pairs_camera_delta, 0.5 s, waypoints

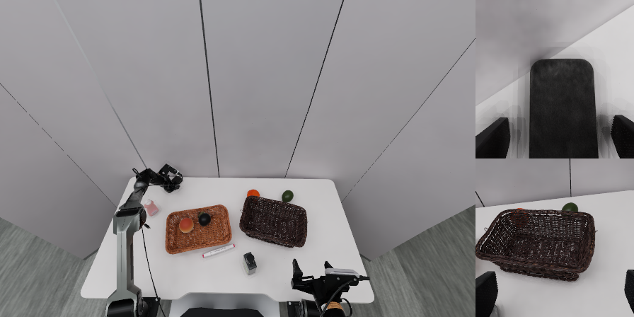R 237 342 658, -2 -36 93, 99 9 5, 100. L -377 143 1177, 27 27 92, 84 41 -37, 82. Camera 1000, 1 -66 -75

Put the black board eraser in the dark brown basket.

R: position x=+0 y=+0 z=+0 | L: position x=-1 y=-1 z=+0 rotation rx=+0.7 ry=-0.1 rz=+0.2 grip=-40
